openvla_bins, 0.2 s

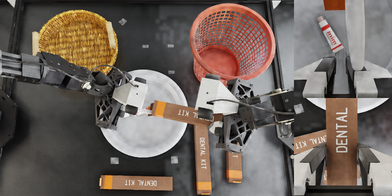R 155 52 664, -33 18 93, 24 -93 26, 35. L -46 37 786, 43 37 83, -26 93 -28, 11. Camera 803, 1 -28 -96

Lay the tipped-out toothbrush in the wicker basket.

128 128 128 128 128 128 0 124 124 114 128 128 128 206
